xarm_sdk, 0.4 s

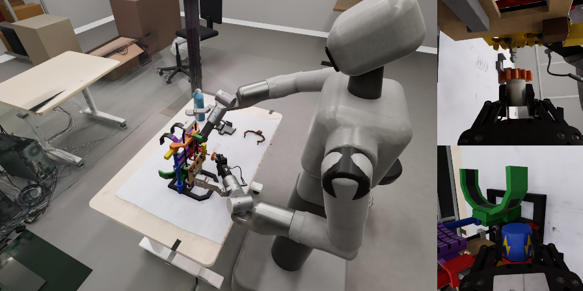R 521 -24 104, 27 68 -68, 1 -71 -71, 32. L 402 -12 100, 69 -71 -13, -3 -21 98, 22. Camera 95 614 844, 32 -65 -69, -90 -44 0
right.set_servo_cartesian([521.3, -23.9, 104.0, -133.9, -11.7, -10.8])
right.set_gripper_position(387)
left.set_servo_cartesian([401.9, -12.2, 99.9, 97.4, -9.7, 43.0])
left.set_gripper_position(265)

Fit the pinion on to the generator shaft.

right.set_gripper_position(273)
left.set_servo_cartesian([402.8, -11.9, 99.2, 99.8, -11.7, 42.9])
left.set_gripper_position(0)
